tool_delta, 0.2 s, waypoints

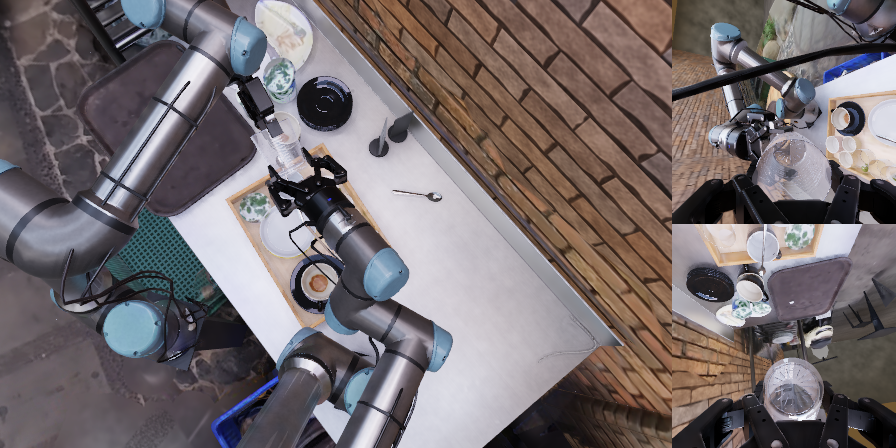R -89 886 322, -56 33 76, -82 -16 -54, 68. L -113 864 366, 46 43 -78, -27 90 34, 80. Camera 1291, 0 97 22, 100 0 0

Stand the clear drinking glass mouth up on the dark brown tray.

R500500500500500500466 L500500500500500500459
